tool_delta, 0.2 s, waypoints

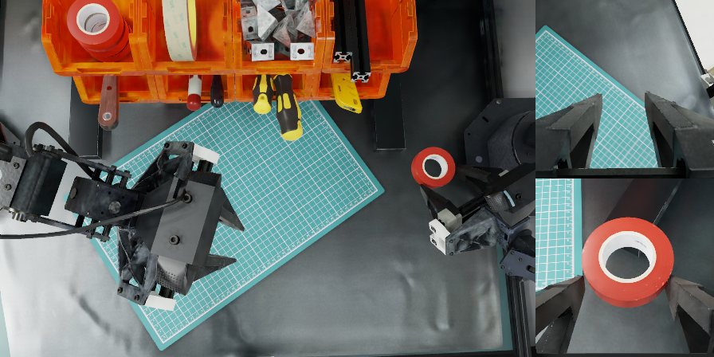R 289 689 122, -40 62 68, 86 1 51, 53. L -22 509 24, 68 71 -19, -26 0 -96, 28. Camera 800, 4 98 18, 100 -4 0

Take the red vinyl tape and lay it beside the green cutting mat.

R488517512486503508485 L493498506500498500501
